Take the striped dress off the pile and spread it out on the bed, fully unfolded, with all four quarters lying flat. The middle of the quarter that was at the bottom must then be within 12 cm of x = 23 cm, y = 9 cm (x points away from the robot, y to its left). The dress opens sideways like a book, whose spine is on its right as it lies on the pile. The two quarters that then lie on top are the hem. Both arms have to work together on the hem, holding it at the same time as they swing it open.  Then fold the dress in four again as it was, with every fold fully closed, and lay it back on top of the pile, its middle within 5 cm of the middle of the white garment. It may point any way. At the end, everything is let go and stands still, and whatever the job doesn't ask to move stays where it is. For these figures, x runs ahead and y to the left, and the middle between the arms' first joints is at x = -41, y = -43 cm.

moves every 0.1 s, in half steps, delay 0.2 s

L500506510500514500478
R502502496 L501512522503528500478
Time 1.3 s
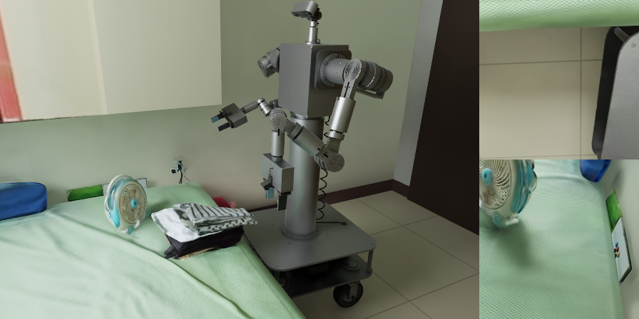C520 R469626721413537466454471584083e587602776 L534645525500600501464499593082e583610536

R502502496 L500508517503520500491
L499508516503520500500
L500512523503528500500
L502510516502520499500
L502510516502520499500
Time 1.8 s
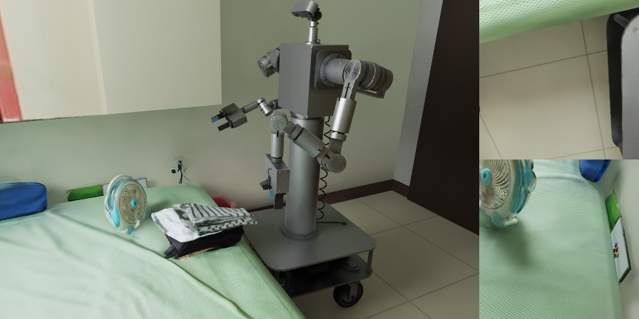C520 R469626721413537466454470584083e587602776 L534648529501600503484497599062e585611535

L498512521503528500500
L500510517503522500500
L500510517502520499500e500504510
L498512521502526499500e500506513
L497510520503520500500
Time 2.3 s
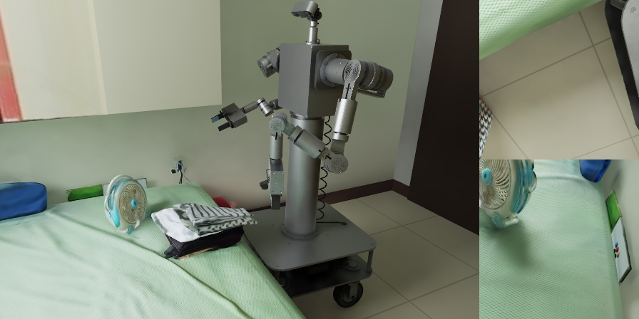C520 R469626721413537466454471584083e587602776 L535650534502600504505496600061e587611534

L499512518501520502500
L498516521501524502500
L500514520503522500500
L499512518502522503500
L498516521502522503500
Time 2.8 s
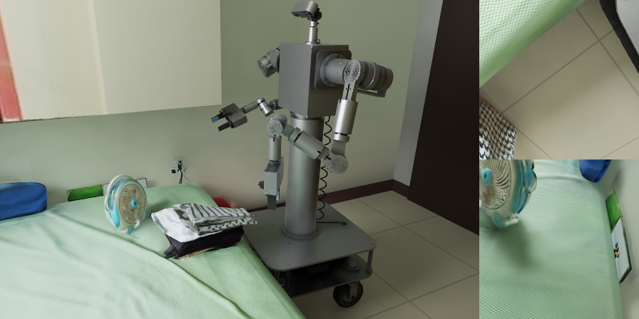C520 R469626721413537466454471584083e587602776 L534653540502600505527494596061e587612536

L497516522501522502500
L497510512501512502500
L498510511502512503500
L496514518502518506500
L498518521502520506500
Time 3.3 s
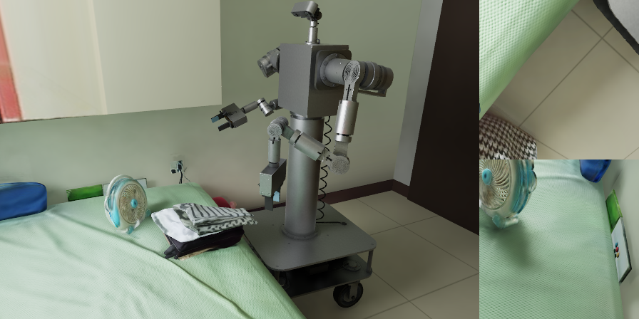C520 R469626721413537466454471584083e587602776 L534657545500600507544494589061e589613535

L499514516501514504500
L498512514501512504500e508508511
L494516519502516506500e511508512
L494518522503518508500
L498516517502516506500
